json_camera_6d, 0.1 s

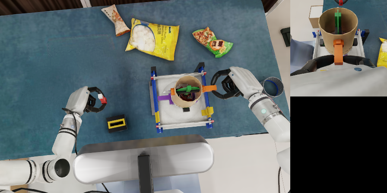R 218 -27 802, -76 21 62, -8 -97 24, 15, tips 2 102 114, -13 118 145, -18 69 92, -34 75 80, -50 77 69. L -150 17 911, 80 3 60, -20 -93 31, 19, tips -2 99 115, 17 119 145, 21 69 88, 37 74 78, 53 78 69. Camera 1119, 0 -23 -97
{"right": {"position": [0.218, -0.027, 0.802], "rotation": [-0.649, -0.132, -0.749, -0.076, -0.969, 0.237], "gripper": 0.015, "thumb": [0.002, 0.102, 0.114], "index": [-0.013, 0.118, 0.145], "middle": [-0.018, 0.069, 0.092], "ring": [-0.034, 0.075, 0.080], "little": [-0.050, 0.077, 0.069]}, "left": {"position": [-0.150, 0.017, 0.911], "rotation": [-0.572, 0.368, 0.733, -0.200, -0.929, 0.311], "gripper": 0.019, "thumb": [-0.002, 0.099, 0.115], "index": [0.017, 0.119, 0.145], "middle": [0.021, 0.069, 0.088], "ring": [0.037, 0.074, 0.078], "little": [0.053, 0.078, 0.069]}}

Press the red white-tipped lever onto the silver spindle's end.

{"right": {"position": [0.218, -0.026, 0.802], "rotation": [-0.649, -0.132, -0.750, -0.076, -0.969, 0.237], "gripper": 0.000, "thumb": [0.002, 0.102, 0.115], "index": [-0.013, 0.118, 0.145], "middle": [-0.018, 0.069, 0.092], "ring": [-0.034, 0.075, 0.080], "little": [-0.050, 0.077, 0.069]}, "left": {"position": [-0.126, 0.009, 0.898], "rotation": [-0.579, 0.341, 0.741, -0.166, -0.939, 0.303], "gripper": 0.000, "thumb": [-0.002, 0.099, 0.116], "index": [0.017, 0.119, 0.145], "middle": [0.020, 0.069, 0.088], "ring": [0.037, 0.074, 0.078], "little": [0.053, 0.078, 0.069]}}
